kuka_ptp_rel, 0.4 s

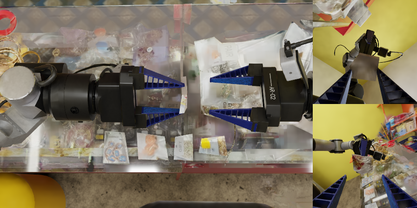R joints -22 -59 19 -102 -142 61 -150, 335 -75 215, 7 100 -5, 89 -9 -45, 77. L joints -33 55 -38 -100 152 50 55, 329 -11 214, 2 -100 -1, 69 0 72, 53. Camera 154 4 893, 24 4 -97, 0 -100 -4

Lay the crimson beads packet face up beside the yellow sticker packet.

R: PTP_REL {A1 1.14, A2 3.95, A3 -2.39, A4 0.95, A5 1.74, A6 1.91, A7 0.62}
R: GRIP(77.3)
L: PTP_REL {A1 0.32, A2 -1.97, A3 0.09, A4 0.64, A5 0.53, A6 -0.27, A7 0.70}
L: GRIP(37.4)
